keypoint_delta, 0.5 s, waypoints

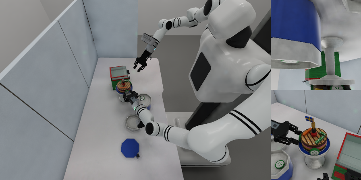R 13 558 652, -55 71 -45, -64 0 77, 37. L -45 600 470, -40 33 85, -91 0 -42, 38. Camera 730, 0 77 64, 100 0 0

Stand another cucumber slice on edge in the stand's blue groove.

R500500500497501503503501496 L510490485504504500495503497
